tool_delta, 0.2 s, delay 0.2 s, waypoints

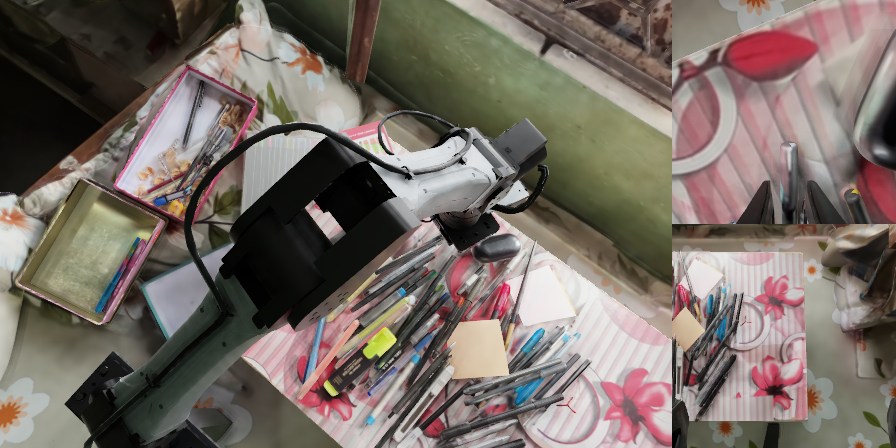R 346 356 -131, 28 89 36, 78 0 -62, 98. L 178 739 260, 12 99 7, 49 0 -87, 17. Camera 774, 0 94 34, 100 0 0

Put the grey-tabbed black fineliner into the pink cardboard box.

L501500509500499501499
